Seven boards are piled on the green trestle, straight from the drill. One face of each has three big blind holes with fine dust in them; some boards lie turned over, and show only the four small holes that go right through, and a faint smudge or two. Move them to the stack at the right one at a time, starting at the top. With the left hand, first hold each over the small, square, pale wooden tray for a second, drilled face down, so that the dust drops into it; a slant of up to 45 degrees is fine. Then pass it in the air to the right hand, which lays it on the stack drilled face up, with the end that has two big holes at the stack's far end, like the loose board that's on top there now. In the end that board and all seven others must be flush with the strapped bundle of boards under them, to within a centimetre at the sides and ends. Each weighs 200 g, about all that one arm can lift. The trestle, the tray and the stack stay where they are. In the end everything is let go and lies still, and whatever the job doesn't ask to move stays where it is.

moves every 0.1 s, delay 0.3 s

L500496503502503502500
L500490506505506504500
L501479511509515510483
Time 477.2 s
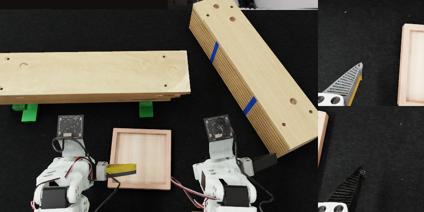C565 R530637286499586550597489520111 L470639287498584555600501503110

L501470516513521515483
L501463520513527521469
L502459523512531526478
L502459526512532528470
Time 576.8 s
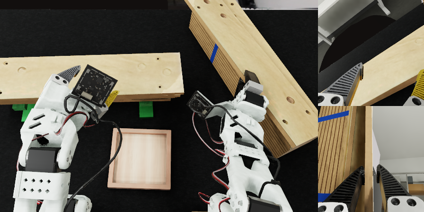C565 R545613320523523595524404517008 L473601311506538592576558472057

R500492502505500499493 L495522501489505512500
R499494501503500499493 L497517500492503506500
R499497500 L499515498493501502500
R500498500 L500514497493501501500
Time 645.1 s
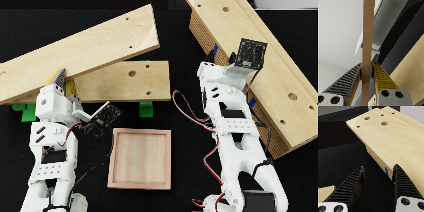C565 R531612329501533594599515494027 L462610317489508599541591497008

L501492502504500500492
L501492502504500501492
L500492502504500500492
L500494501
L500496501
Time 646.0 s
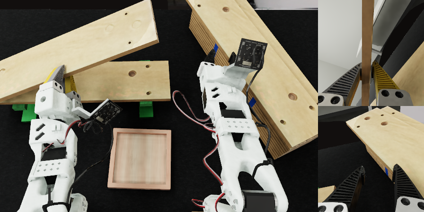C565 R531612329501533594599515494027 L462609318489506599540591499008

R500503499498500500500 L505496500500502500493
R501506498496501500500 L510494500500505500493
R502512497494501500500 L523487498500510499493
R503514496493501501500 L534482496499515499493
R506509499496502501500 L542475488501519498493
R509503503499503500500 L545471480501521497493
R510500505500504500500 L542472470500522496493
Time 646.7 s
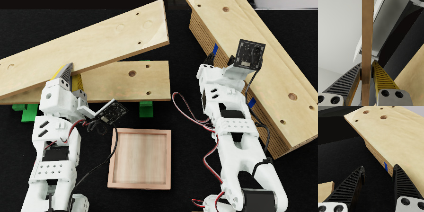C565 R530615328501538593599515493027 L468606318498508600541591493008

R511498506501504500500 L537473462500522495493
R513497505501505500500 L529480455499522497493
R514498505501505500500 L525485448498524499493
R514497505501505500500 L515490453499521498493
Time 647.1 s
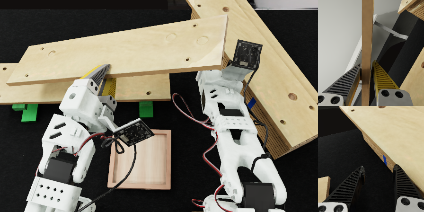C565 R531618329501542591599515492027 L486595309528509595541589480008

R514497505501505500500 L508494459499519498493
R515496505501505500500 L503498471499513499493
R514497504501505500500 L502500482500509499493
R511497503502504500500 L500501492499504500493
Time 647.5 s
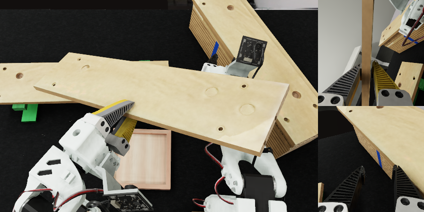C565 R533618330504542591598515489026 L495589290557509582535587466008

R508496502502503500500 L500502497
R507497500 L500502499
R507497500 L501503500
R507496501 L501503500
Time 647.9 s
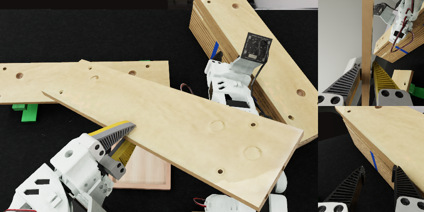C565 R536618332507543590598515486026 L495588283565507576533587463008

R507497501 L500503500
R505497501 L500503500
R503498500 L501502500
hold
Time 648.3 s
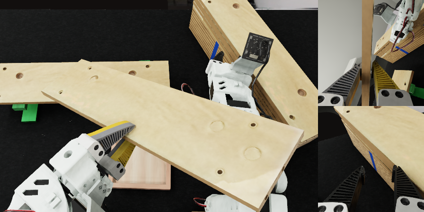C565 R536618332507542590598515485026 L495588283565508576533587463008

hold
hold
hold
R496498497500499500500 L497496498501499498493
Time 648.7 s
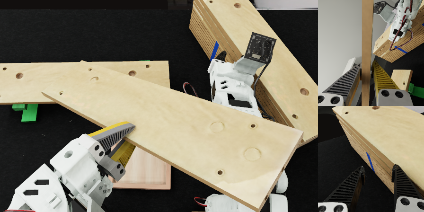C565 R537618332508542590598515484026 L495588283565508575533587462008

R492497494500497500500 L495492496501498496493
R486493489501492493500 L491486494501497492493
R480493485502487487500 L489483493501496489493
R475488483505483480500 L489483493499495486493
R470484482508480475500 L488482492497495483493
R468477481515478470500 L488482494495494480493
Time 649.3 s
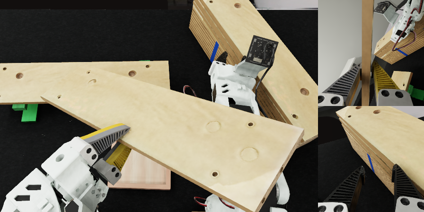C565 R537615329508539592598511486026 L494585281565505576539584461008

R467474479519478466500 L489483496493494478493
R466470477524479465500 L493487501488495476493
R465467474529481465500 L495490505484495473493
R466467471532484470500 L497495512481494470493
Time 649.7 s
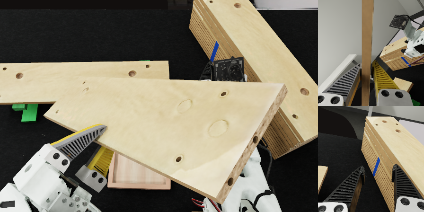C565 R528608321497524597595472510026 L489578279559493581563566460008

R468467470533486475500 L498498517479494468493
R471468468532488481500 L499503524476493465493
R473470466531489486500 L500510530473493463493
R475474467528489490500 L499515533474492461493
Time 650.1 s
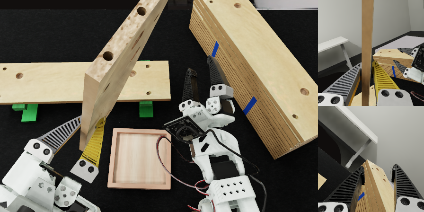C565 R517594311479488597568427505026 L487574281549492587586521454008

R477479469523489494500 L498517534476492461493
R479486473517489495500 L497519533480492462493
R479492477512489495500 L496519530484492464493
R479501485505490493500 L495517526488493468493
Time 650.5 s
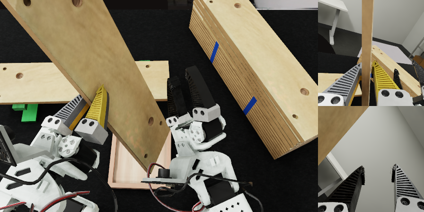C565 R509581300462455581553418479026 L487578293536503593583453469008

R478507490500490491500 L495515522491494471493
R478516496496492489500 L496511517496496475493
R478523501492494486500 L497509513499497479493
R481531508488497483500 L498506508500498485493
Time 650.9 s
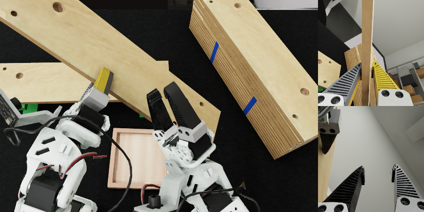C565 R502577292450447568551418473026 L486586304528508596548413493008

R484536511486499482500 L498505505501499490493
R490535513487502483500 L498502503501499495493
R497533514488505484500 L498501502
R499520508493503489500 L498501501
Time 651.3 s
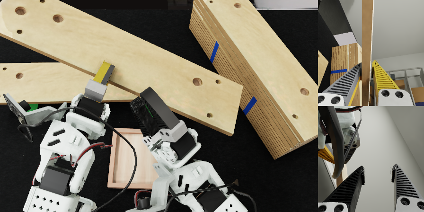C565 R496585294440463571538409485026 L486589308527502596522403496008

R498509502497500495500 L498500501
R498505499
R498504499
R498503499
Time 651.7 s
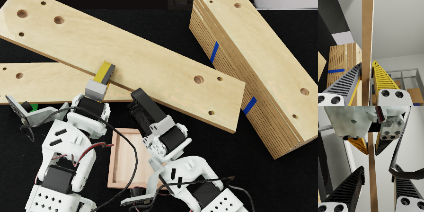C565 R494594298438482576524403496026 L486589308527502596520402496008

R498503499
R499503499
R499502499
R498502499
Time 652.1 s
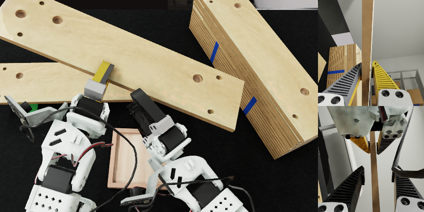C565 R494594298438483576523403497026 L485589309526501597520402496008

hold
hold
R500499503500501500500
R500499506
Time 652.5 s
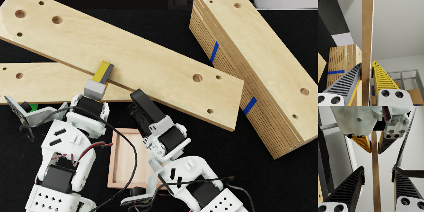C565 R494594298438484576522402497026 L485589309526501597520402496008

R499498510500503500500
R499496513501504501500
R500497515500504501500
R501496515500504501500
R502492509501503501485
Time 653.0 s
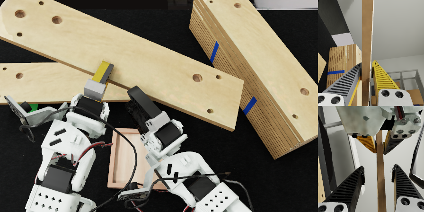C565 R493596300438487578520402499026 L485589309526501597520402496008

R503490503501502501485
R502493501501501501480
R502496501500501501487
R501500501499501500493
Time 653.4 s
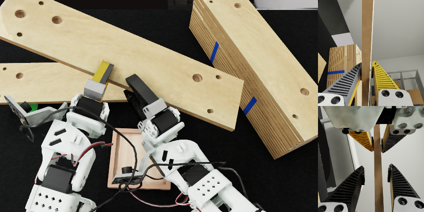C565 R493594304441487580520402498018 L485589309525501597520402496008

R501500501500500500493
R501500501500501501493
hold
hold
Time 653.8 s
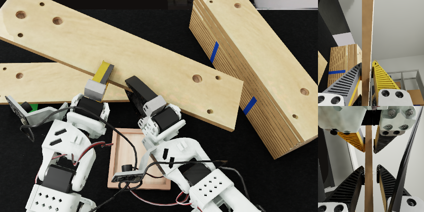C565 R493592305442486580520402497008 L485590309525502597520402497008

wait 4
R501498500 L500502500500500500514
R501496500501500501493 L500505501499500500511
R501495500502500501493 L500508500498500501518
R501495500502500501493 L499511499497500501511
R501495500 L496510493498499501507
R501495500 L493507488498498501500
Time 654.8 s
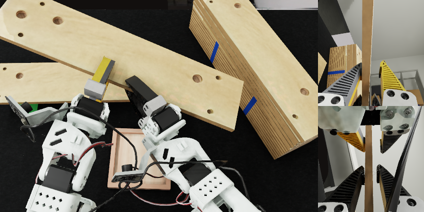C565 R493592305442486580520402497008 L485590309525501597519402496019

R505496503502502501493 L491506486498497501500
R508498506501505501493 L491506485498497501500
R520501513500511500493 L490515498490495500505
R528499516502515501493 L490529513480493500500
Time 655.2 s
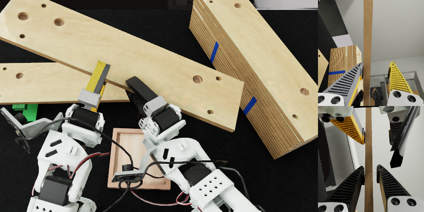C565 R493593305442487581520402498008 L483590305523499597519402494027

R539500522502521500493 L485542520472490498511
R545502525501523498493 L480550522467487496508
R549501525500525496493 L476555518465485494512
R549498524501524496493 L474556513466484493509
